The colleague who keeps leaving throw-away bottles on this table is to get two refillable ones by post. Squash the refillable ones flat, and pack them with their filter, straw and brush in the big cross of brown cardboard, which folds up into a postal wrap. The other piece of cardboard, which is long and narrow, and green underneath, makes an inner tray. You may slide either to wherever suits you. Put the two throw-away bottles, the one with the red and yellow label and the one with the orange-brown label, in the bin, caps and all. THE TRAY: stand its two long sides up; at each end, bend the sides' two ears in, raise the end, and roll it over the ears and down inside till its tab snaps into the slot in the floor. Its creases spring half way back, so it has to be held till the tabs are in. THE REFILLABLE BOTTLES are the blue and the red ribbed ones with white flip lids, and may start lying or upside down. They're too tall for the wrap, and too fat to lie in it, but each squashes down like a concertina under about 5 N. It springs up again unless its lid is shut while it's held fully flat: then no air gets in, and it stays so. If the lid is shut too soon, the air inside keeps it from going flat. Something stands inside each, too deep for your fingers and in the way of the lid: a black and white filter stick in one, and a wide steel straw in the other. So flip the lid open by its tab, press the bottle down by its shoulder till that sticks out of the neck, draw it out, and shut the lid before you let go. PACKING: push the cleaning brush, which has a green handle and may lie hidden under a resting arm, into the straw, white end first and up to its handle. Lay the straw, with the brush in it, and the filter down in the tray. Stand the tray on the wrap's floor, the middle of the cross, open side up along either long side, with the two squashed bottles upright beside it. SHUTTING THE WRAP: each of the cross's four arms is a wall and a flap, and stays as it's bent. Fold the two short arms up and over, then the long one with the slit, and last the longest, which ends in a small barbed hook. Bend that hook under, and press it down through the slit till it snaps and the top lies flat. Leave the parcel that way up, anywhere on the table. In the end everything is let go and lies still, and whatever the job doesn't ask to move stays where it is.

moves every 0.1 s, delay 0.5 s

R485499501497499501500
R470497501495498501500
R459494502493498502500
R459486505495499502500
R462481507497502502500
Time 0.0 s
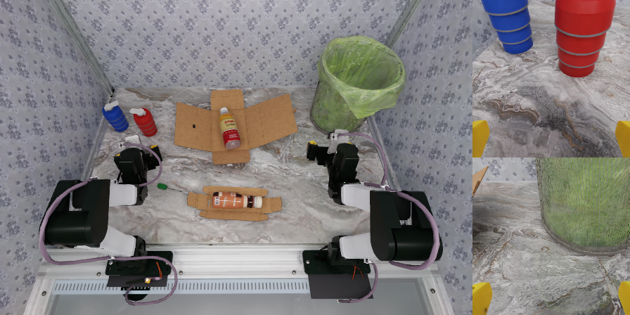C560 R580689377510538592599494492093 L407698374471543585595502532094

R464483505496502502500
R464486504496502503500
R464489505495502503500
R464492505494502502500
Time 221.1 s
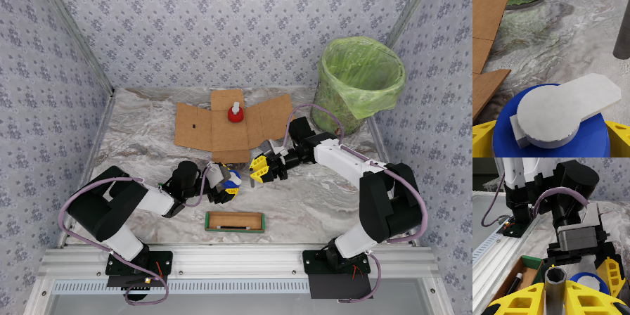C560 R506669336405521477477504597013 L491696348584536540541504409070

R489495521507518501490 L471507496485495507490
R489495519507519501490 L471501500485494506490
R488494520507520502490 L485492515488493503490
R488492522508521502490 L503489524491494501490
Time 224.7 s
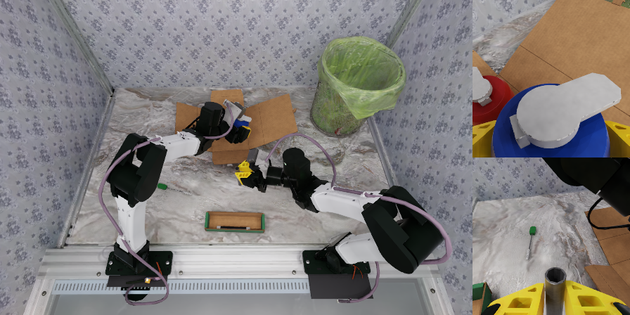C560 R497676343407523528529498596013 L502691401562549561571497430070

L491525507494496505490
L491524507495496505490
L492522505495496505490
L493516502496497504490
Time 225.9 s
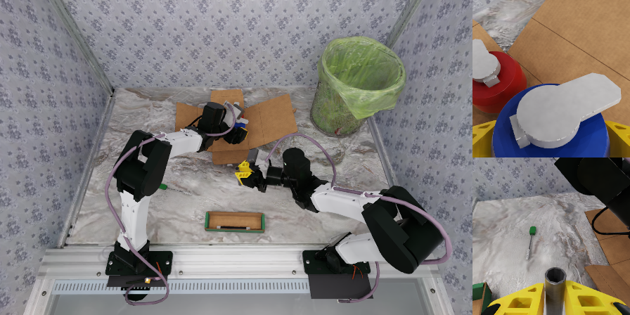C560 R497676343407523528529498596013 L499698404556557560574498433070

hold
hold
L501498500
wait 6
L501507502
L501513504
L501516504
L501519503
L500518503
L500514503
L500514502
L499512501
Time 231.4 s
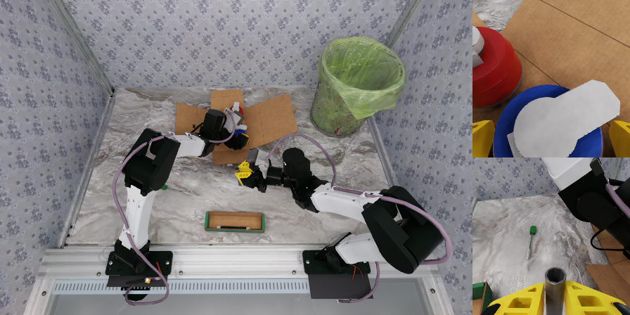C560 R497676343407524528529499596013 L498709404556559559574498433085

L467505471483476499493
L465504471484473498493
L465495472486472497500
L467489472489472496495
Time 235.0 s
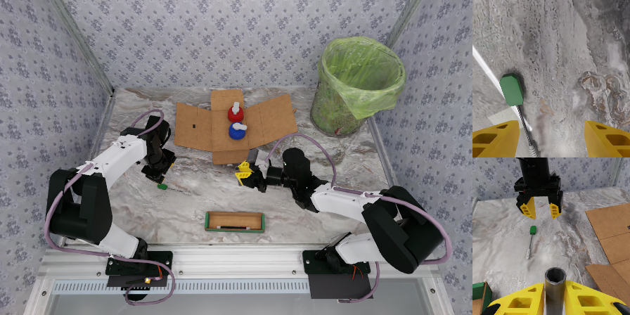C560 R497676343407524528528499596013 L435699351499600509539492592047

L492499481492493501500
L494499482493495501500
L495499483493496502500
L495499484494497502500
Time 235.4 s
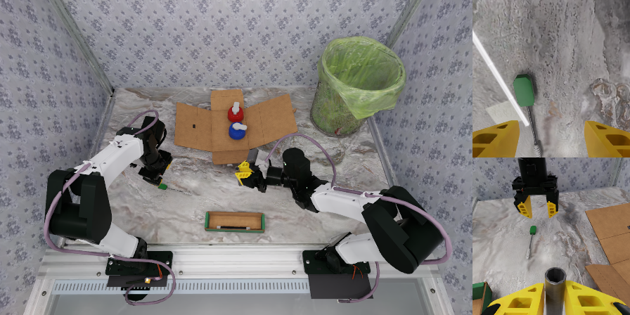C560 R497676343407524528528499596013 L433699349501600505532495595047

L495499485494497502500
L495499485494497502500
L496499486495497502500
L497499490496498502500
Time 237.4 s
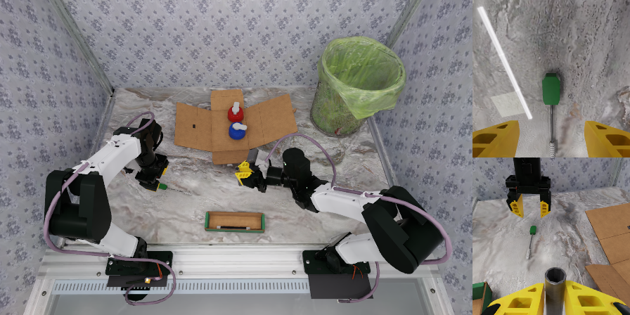C560 R497676343407524528528499596013 L431699344500600496525504597047

L498525501
L499522506503501499500
L499521507503501499500
L499521505
L499520504
L499520503
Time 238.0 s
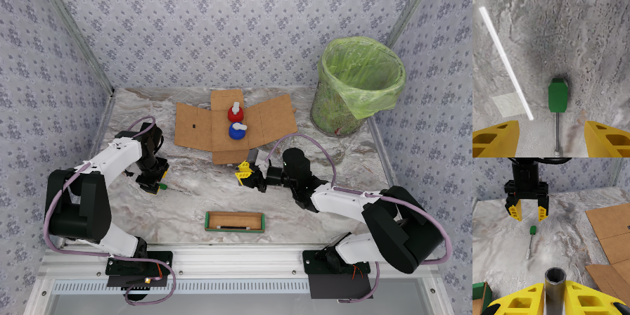C560 R497676343407524528528499596013 L431703342500600496525504597047

L499521502
L499522501
L499522500
L499519500
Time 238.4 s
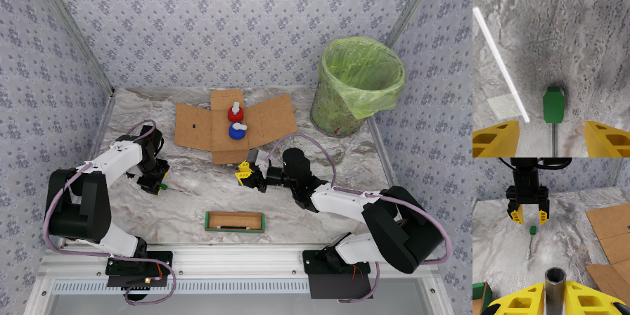C560 R497676343407524528528499596013 L430706343500600499525501597047

L499516500
L499513501499501500478
L499513500499501500478
L500511499499501500489
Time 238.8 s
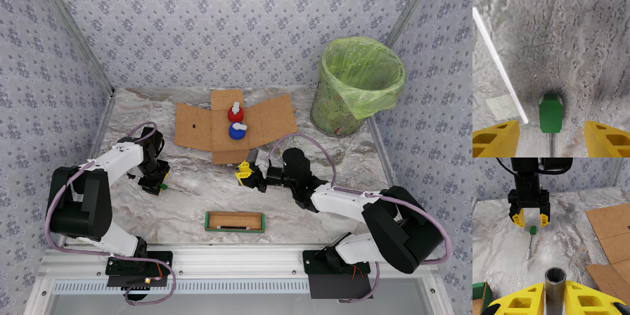C560 R497676343407524528528499596013 L430709344500600499525501597047

L500506499
hold
hold
L500501501500500500483
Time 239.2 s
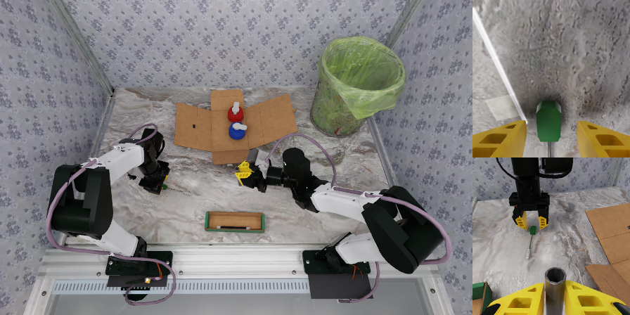C560 R497676343407524528528499596013 L430711344500600499525501597026

L500501501500500500483
L500501500500500500492
L500501500500500500492
L500501500500500500492
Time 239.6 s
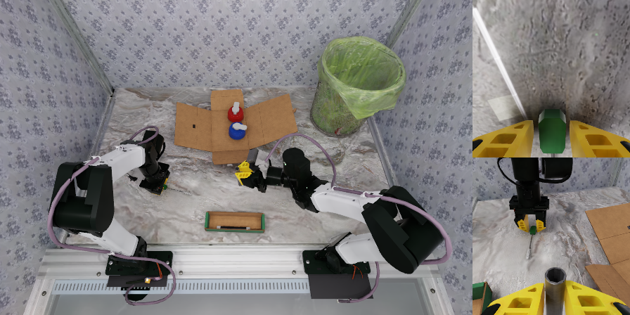C560 R497676343407524528528499596013 L430713343500600498526502597026

hold
hold
hold
hold
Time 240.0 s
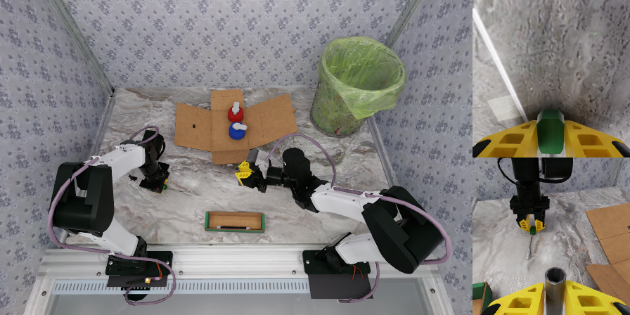C560 R497676343407524528528499596013 L430713344500600499526501597017

L502481500501501499490
L503461500502503499490
L508454501507508497490
L513449503512512496490
L518454501516516495490
L522460499516518494490
L525466497516521493490
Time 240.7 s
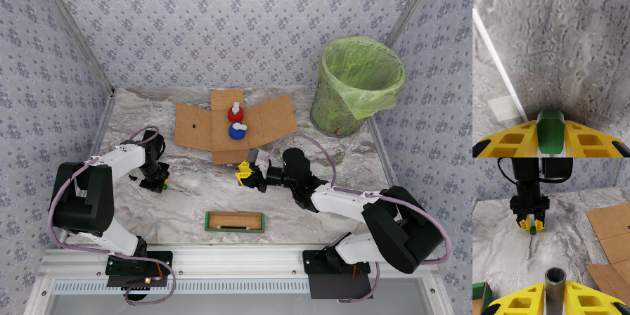C560 R497676343407524528528499596013 L430712344500600498526502596017

L526470496517521493490
L527470499518522492490
L529468503521522492490
L530467506522522491490
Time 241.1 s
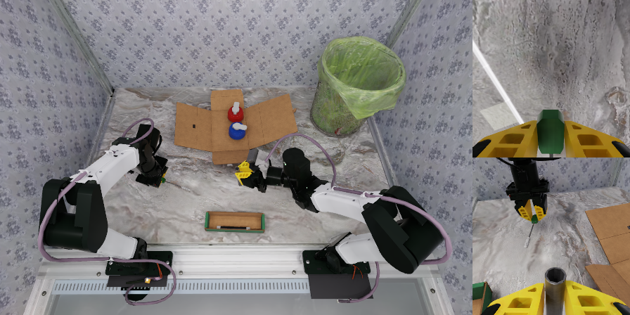C560 R497676343407524528528499596013 L432700346502599513537487592017

L530466506523522491490
L531466507523523491490
L531465507524523491490
L533465507525523491490
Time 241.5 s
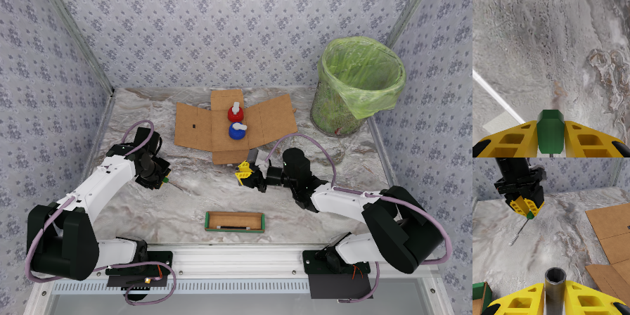C560 R497676343407524528528499596013 L437695344509597524553474581017

L533464507525523490490
L534463508526524490490
L534461509526524490490
L535460508527525490490
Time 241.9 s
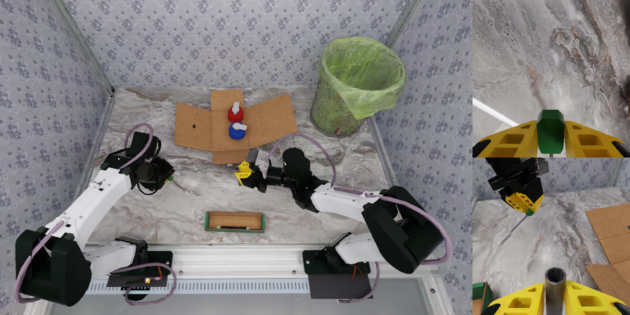C560 R497676343407524528528499596013 L442690344519591537565460564017

L536459507527525490490
L536458506528525489490
L536456505528525489490
L536454505528525489490
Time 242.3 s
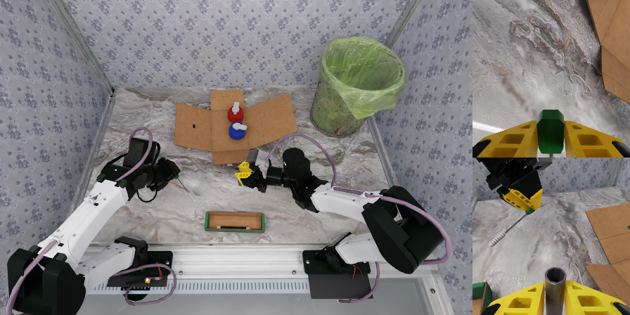C560 R497676343407524528528499596013 L448686345532582547573447543017

L536452504529526489490
L536451502530526489490
L536450500530526489490
L536448498531527489490
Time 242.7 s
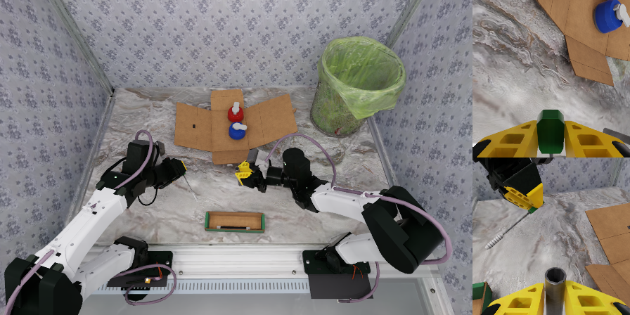C560 R497676343407524528528499596013 L454682346545572552576438520017

L535446497531527489490
L535446496531527490490
L534448494531527490490
L534449492530527491490
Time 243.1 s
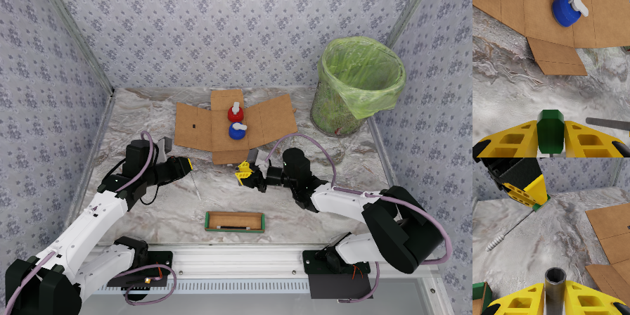C560 R497676343407524528528499596013 L461677347559560553574433494017

L533450491530527491490
L533448490529527491490
L532445489530527490490
L532441489531527490490
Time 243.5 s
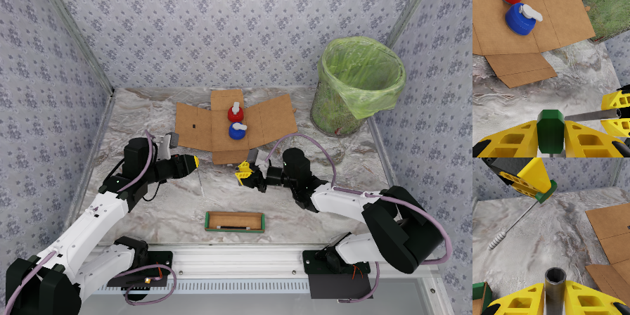C560 R497676343407524528528499596013 L468669348573546551566433466017

L532435488533527489490
L532432488534527489490
L531434486533527489490
L530437485533527489490
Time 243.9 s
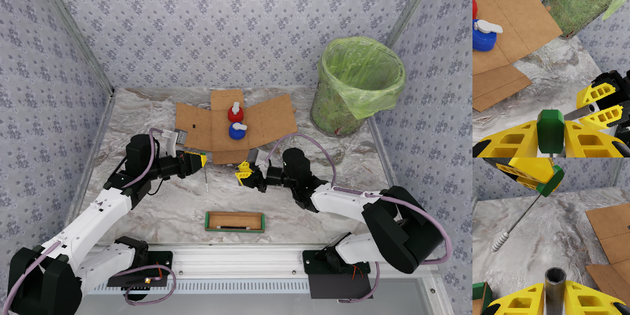C560 R497676343407524528528499596013 L475665348584535542554437444017

L529439484532527489490
L528441482532527490490
L527442481531527490490
L526445480531527489490
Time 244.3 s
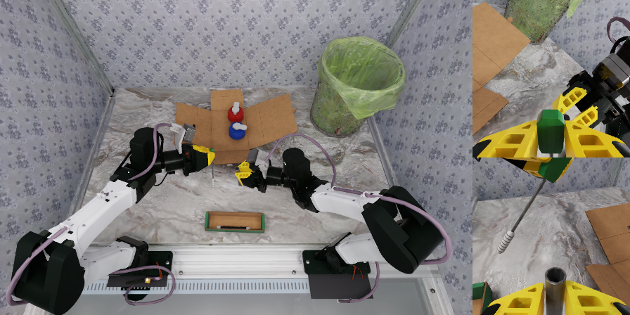C560 R497676343407524528528499596013 L482657348593523530538447424017

L525449479530527489490
L522456479529526490490
L519460479527524490490
L513464480523519491490
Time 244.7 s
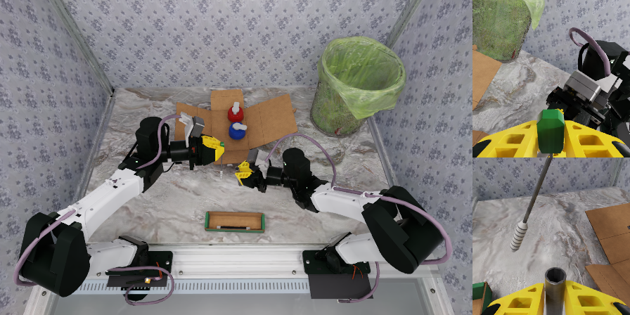C560 R497676343407524528528499596013 L490648347598513514518462409017

L508473481518515493490
L504479483514511494490
L503483486512509494490
L503486487511508495490
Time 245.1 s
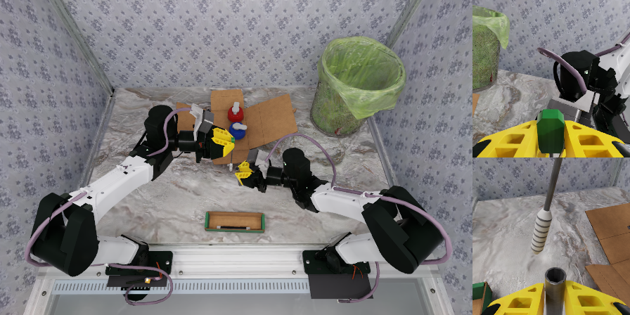C560 R497676343407524528528499596013 L498641346600506496498479402017

L503490487509508496490
L503493486508507497490
L502493486506507497490
L502492487506507497490
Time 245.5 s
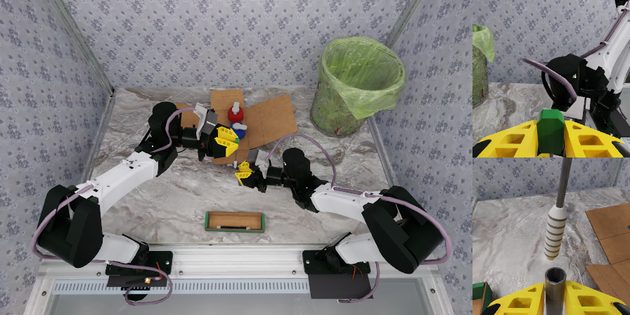C560 R497676343407524528528499596013 L499640345599503490490488401017

L502491488505507497490
L502490487505506498490
L502490487504506498490
L501490487504506498490
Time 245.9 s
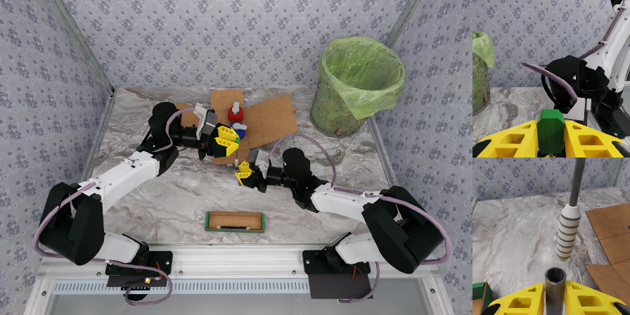C560 R497676343407524528528499596013 L500640345599502489489492401017

L501490489504505498490
L500490492503503498490
L500491495502502499490
L499492497
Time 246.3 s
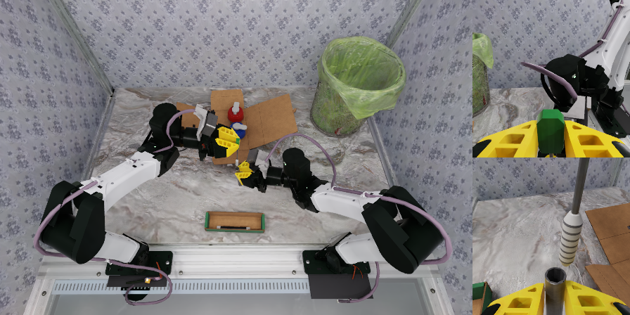C560 R497676343407524528528499596013 L500640345599502488488493401017

L499493498
L499493499
L499493499
L499494500
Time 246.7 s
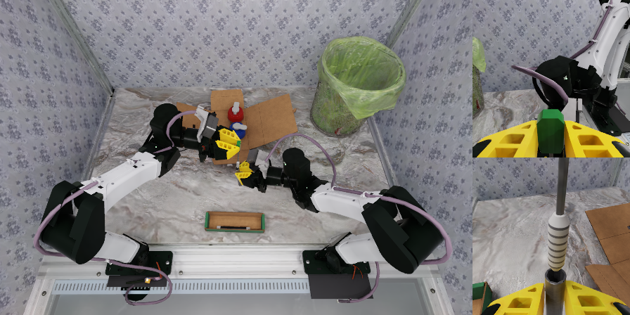C560 R497676343407524528528499596013 L501640342599501483483495402017

L500496501
L500499502
hold
L500502501
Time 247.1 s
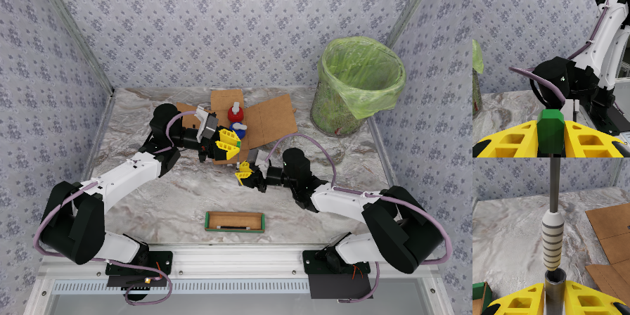C560 R497676343407524528528499596013 L500639342598501482483496402017

L500502501
hold
hold
hold
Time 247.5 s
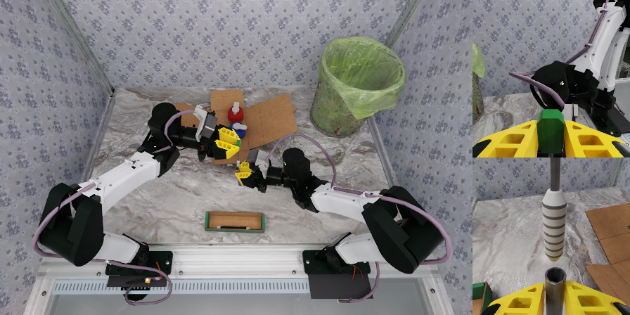C560 R497676343407524528528499596013 L500637342598500482482498402017

hold
R500500501500500502490 L500501502
R499500501501500504490 L499502503
R499500501501500505490 L499503503
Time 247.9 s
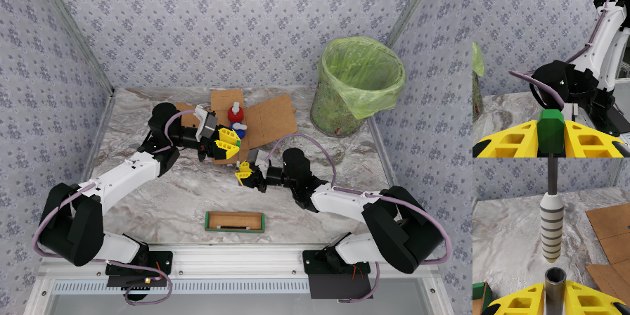C560 R497676343407524528528499596013 L500638342598501482483496402017

R500503500501500506490 L499503504
R500506500499499504490 L500503503
R500506500498499502490 L500503502
R500504500 L500503502
R500504500 L500503502
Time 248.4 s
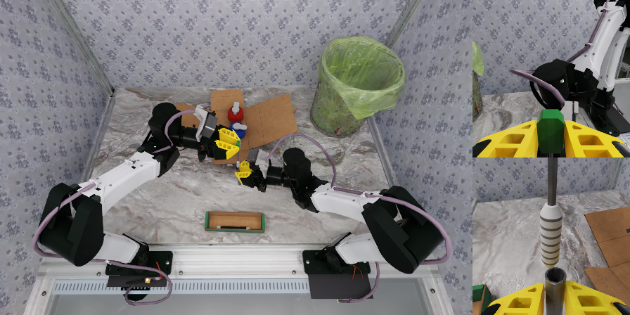C560 R497675343406520529529496596013 L500638342598501482483496402017

R501505501 L500503502
R501506500 L500503502
R501506500 L500503502
R501504500 L500503502
